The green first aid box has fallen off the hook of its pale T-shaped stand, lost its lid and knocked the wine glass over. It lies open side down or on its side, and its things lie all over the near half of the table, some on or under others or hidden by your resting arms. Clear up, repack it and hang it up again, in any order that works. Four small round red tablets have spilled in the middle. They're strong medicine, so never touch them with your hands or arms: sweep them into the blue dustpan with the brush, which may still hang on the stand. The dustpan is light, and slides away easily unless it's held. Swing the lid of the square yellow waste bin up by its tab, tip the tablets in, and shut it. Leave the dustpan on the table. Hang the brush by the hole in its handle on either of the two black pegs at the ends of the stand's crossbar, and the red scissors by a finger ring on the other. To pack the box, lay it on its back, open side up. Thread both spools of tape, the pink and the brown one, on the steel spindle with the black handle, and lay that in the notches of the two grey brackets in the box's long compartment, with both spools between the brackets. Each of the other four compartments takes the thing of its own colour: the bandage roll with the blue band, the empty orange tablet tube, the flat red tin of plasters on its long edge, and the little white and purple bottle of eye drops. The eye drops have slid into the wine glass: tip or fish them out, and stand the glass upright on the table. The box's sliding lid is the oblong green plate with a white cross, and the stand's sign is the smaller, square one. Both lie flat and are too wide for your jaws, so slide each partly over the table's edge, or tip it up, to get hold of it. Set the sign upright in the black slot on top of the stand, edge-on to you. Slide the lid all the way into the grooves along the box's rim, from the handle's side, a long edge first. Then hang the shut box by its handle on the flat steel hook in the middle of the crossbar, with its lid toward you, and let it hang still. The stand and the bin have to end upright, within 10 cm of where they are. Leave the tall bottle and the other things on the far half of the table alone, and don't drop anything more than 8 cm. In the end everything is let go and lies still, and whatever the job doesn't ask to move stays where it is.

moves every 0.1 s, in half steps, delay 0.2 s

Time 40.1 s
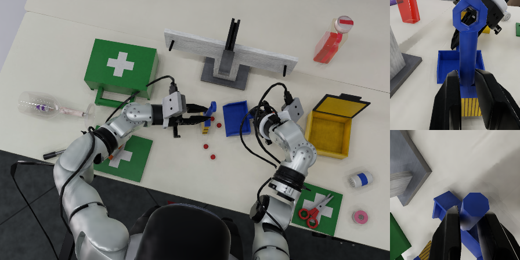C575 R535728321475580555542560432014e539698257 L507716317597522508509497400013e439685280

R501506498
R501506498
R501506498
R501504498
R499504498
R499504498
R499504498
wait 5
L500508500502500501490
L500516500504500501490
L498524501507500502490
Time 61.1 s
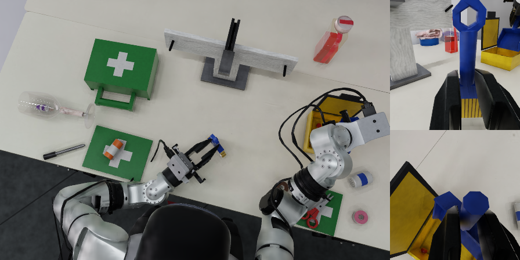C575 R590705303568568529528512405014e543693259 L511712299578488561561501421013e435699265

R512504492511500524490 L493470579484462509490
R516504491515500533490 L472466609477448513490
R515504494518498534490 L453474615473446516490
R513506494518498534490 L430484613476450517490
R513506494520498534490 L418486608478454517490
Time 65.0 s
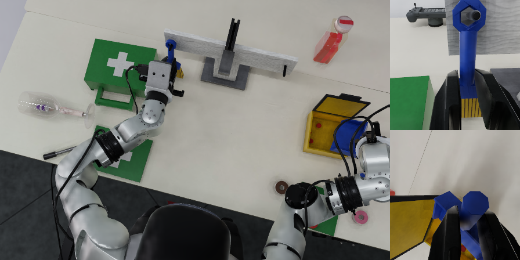C575 R597706299537582544518540410014e552685260 L484706350523524594597501476013e439688278

hold
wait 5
L500500500500500500514
L498500501500500500511
L498500501500500500508
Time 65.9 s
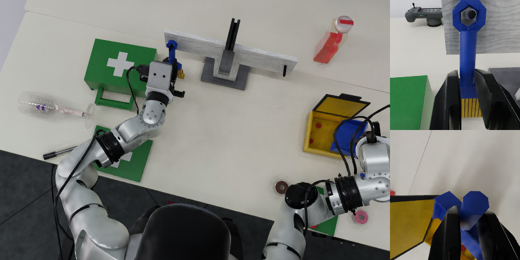C575 R597706299537582544518540410014e552685260 L485706350524524594597500476014e439688278

hold
hold
hold
hold
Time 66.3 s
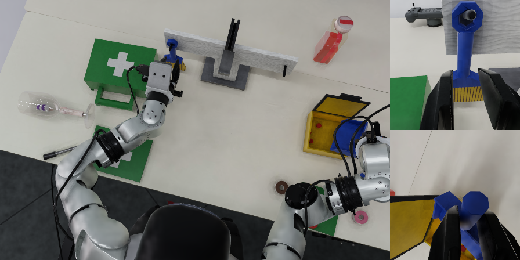C575 R597706299537582544518540410014e552685260 L485706350524524594597500476023e439688278

hold
hold
hold
hold
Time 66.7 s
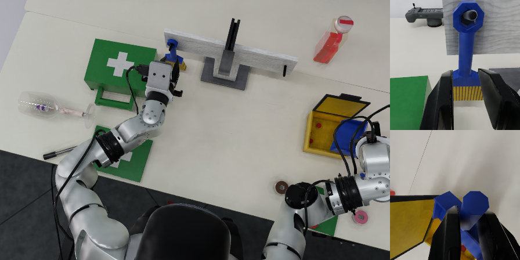C575 R597706299537582544518540410014e552685260 L485705350523524594597500476023e438688278

R506490498496498487490 L496498485
R510480497493496475490 L493494467
R513474494490494465490 L490488449
R513476494488494464490 L490484443
R513474494487494462490 L495488460
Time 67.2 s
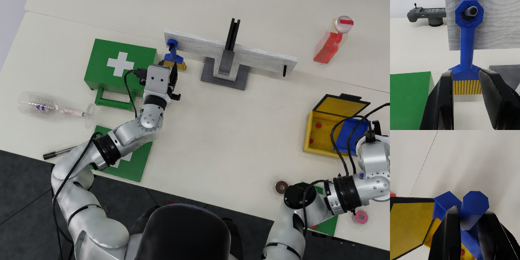C575 R598703299547577543525535410014e551686260 L482705344523524594597502476023e435687276

R513472496489494461490 L503492481
R512470497489492460490 L503498495
R512468497488492458490
R512464497490492455490
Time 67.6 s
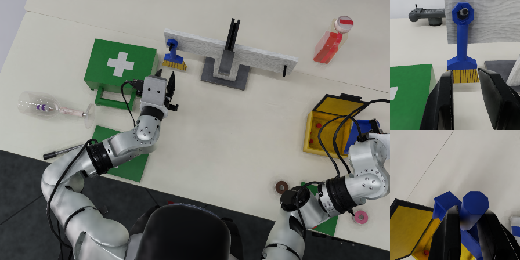C575 R600699299559569541535524410014e551689258 L482703340524523594597501475023e432686275

R510464497490492455490
R508462500491490455490
R506460500492490457490
R502462501494490456490
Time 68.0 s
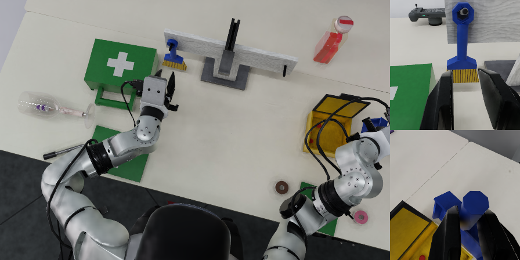C575 R601694299572555543546508412014e553692254 L482703340524524594597501475023e432686275

R501462504494490456490e525510462
R499464504493488454490e527508461
R494462510494486456490
R487466514495484460490
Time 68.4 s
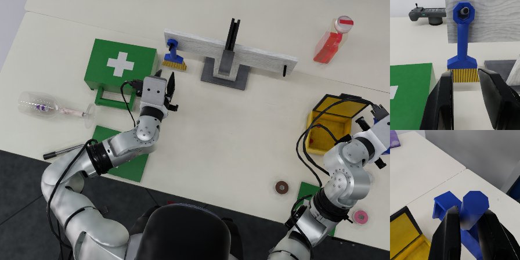C575 R601688299581537546553489416014e556694249 L482703340524524594597500475023e432686275

R494464508496486457490
R492466508496486457490
R489466511496484457490
R487466512497484459490
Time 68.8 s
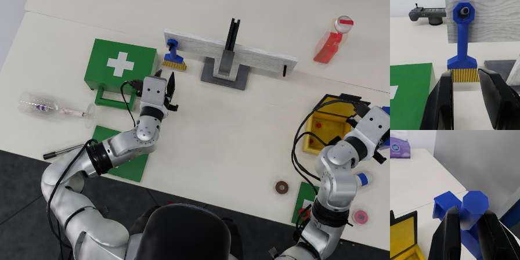C575 R597684303580520556560471425014e560693243 L482703340524524594597500475023e432686275

R487468512497482459490
R483470515497480459490
R484472517497480459490
R482472517497480461490
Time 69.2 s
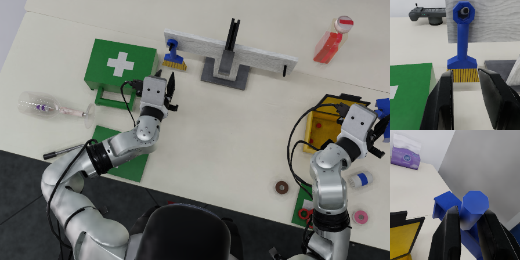C575 R593681307574506567561453436014e564691238 L482703340524524594597500475023e432686275

R481472516497480461490
R481472516497480461490
R480474516497478461490
R479474514497478461490
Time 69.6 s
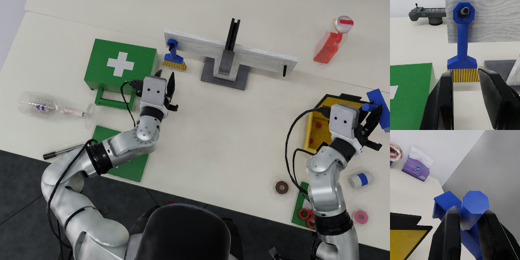C575 R588680311563495578559437449014e567688235 L482703340524524594597500475023e432686275

R480476512495478460490
R478476512496478462490
R478476510496478462490
R475478509496478462490
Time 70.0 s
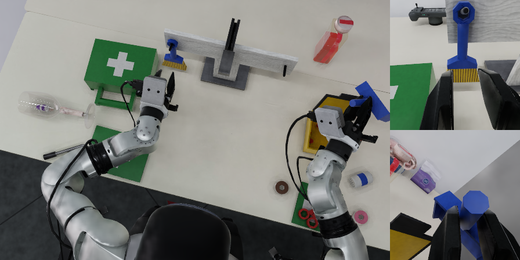C575 R583680314547489588551422463014e570684232 L482703340524524594597500475023e432686275

R475476507495476460490
R475480507493476460490
R474480505493476460490
R474482505494476462490
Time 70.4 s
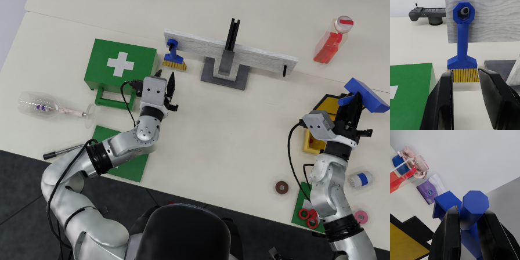C575 R578680316529489595539410478014e571679230 L482703340524524594597500475023e432686275

R472480504494476462490
R472480504494476462490
R471482502493476460490
R484480500499484473490
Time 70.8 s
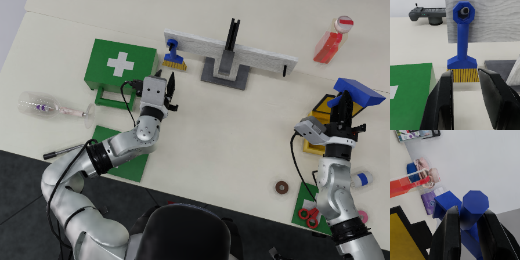C575 R572681316512494599522403492014e573675228 L482703340524524594597500475023e432686275

R485482500499486475490
R487480499498488478490
R487480499499486473490
R494478500501492483490
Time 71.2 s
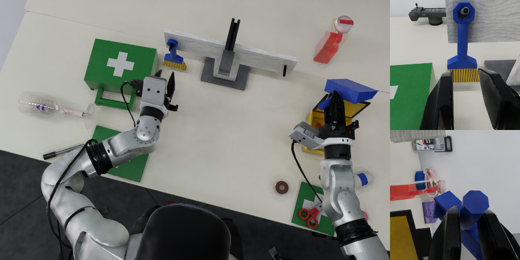C575 R568682316500500600509400500014e573672228 L482703340524524594597500475023e432686275

R494480500503492482490
R496478499501492483490
R490478501500488479490
R492480500500490479490
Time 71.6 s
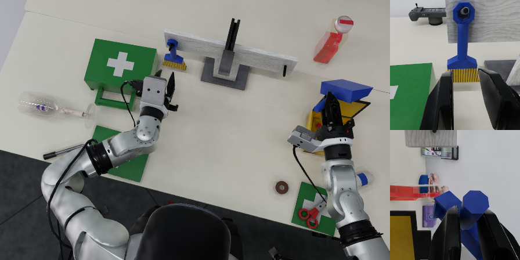C575 R566683316493505600500400505014e573670227 L482703340524524594597500475023e432686275

R498480501504494484490
R502478501506498490490
R507474502509500495490
R509474504509502495490
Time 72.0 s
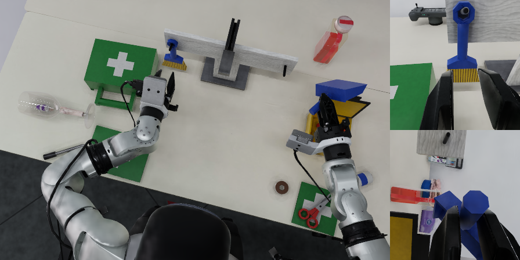C575 R564684315488510599493401509014e573669227 L482703340524524594597500475023e432686275

R509472504509502495490
R509472504509502495490
R507476502508502498490
R504486501
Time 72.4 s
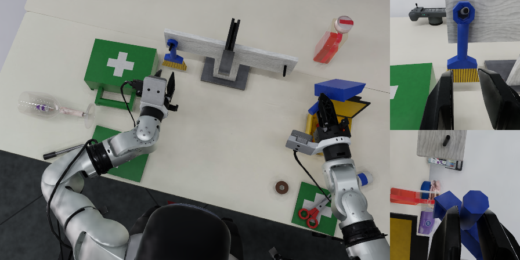C575 R564682316487508599491401507014e573669227 L482703340524524594597500475023e432686275

R502492499
R502496499
hold
hold
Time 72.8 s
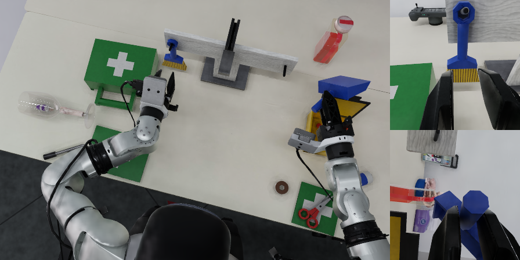C575 R565681316488506599491401505014e573668227 L482703340524524594597500475023e432686275

hold
R489506497495492489490
R476510494487482477490 L500500500500502500500
R468518490483476467490
R468524488480476464490
R469528486478476465490
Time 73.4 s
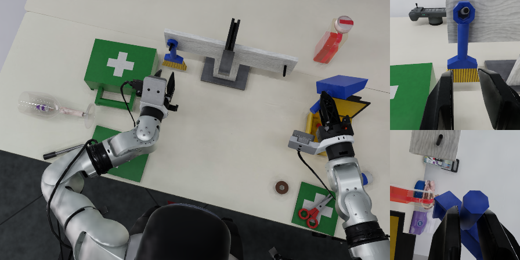C575 R562681315481512598480402508014e573667227 L482703340524524594597500475023e432686275

R469526486478476465490
R470528483478476465490
R472530483478476465490
R474532480478476465490
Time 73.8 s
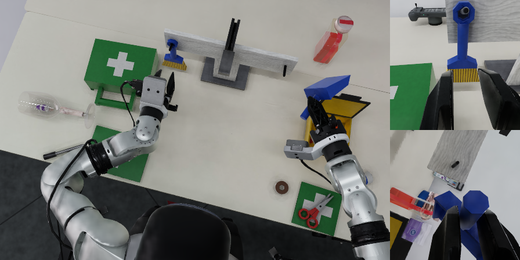C575 R556683313472527592458410514014e573664227 L482703340524524594597500475023e432686275

R476532480480476464490
R480534479480478464490
R480534479480478464490
R482536480478478465490
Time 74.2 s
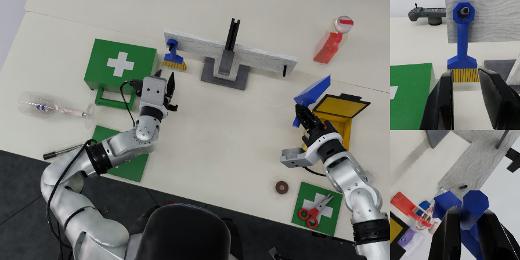C575 R552687310466543583438423515014e573662228 L482703340524524594597500475023e432686274

R482538480478478465490
R484542481477478463490
R486544481479478462490
R489546484479480462490
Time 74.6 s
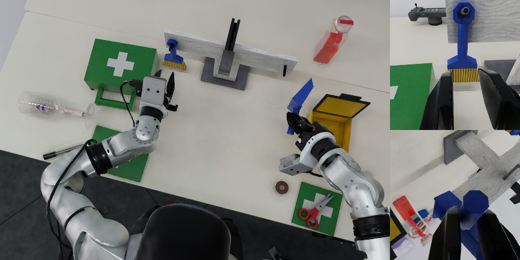C575 R549691307467559573421440512014e573662231 L482703340524524594597500475023e432686274

R494546485479482462490
R497548488479482460490
R500550492479482460490
R504552493478482458490
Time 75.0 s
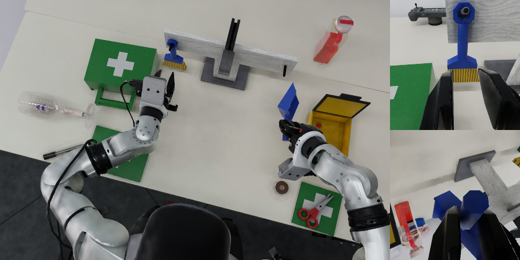C575 R546697305473573563408461506014e572663236 L482703340524524594597500475023e432686274

R507552494478484458490
R509552495478484458490
R510552497478486458490
R512550499480486458490
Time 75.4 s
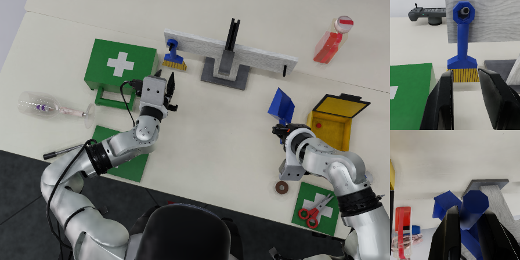C575 R546706305487585550401486498014e570664244 L482703340524524594597500475023e432686274

R513548501480488458490
R515544500482488459490
R515542500483488461490
R517538501483488461490
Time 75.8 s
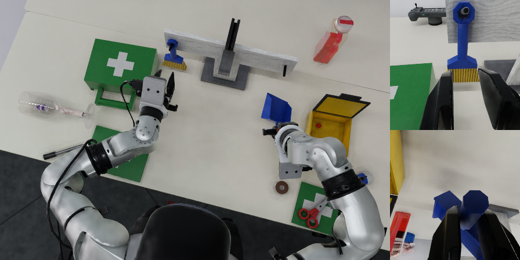C575 R547712306501591542401505490014e566665250 L482703340524524594597500475023e432686274

R515536502485488463490
R517532501485490463490
R516528500488490464490
R513522501488490466490
